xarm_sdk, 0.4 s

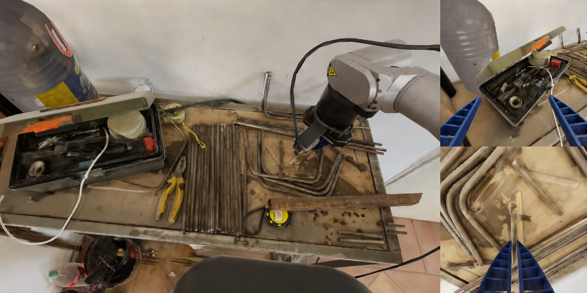R 478 -218 37, -1 0 -100, 71 70 0, 7. L 238 520 207, 86 -44 -26, -46 -89 -1, 102. Camera 124 11 622, 48 5 -87, 9 -100 0
right.set_servo_cartesian([477.7, -218.4, 36.5, -179.7, -0.3, 134.6])
right.set_gripper_position(58)
left.set_servo_cartesian([238.3, 520.4, 207.1, -177.9, -74.8, -29.5])
left.set_gripper_position(850)

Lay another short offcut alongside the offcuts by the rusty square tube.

right.set_servo_cartesian([478.6, -218.2, 46.4, -180.1, 0.0, 129.6])
right.set_gripper_position(0)
